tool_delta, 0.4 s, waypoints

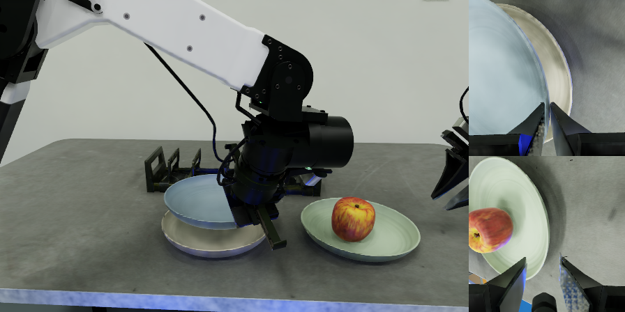R 349 243 488, -60 79 9, 78 61 -12, 27. L 8 253 435, -19 86 47, 32 51 -80, 5. Camera 326, 0 32 95, 100 0 0

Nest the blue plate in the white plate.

R500500500500500500501 L500498500502500500495
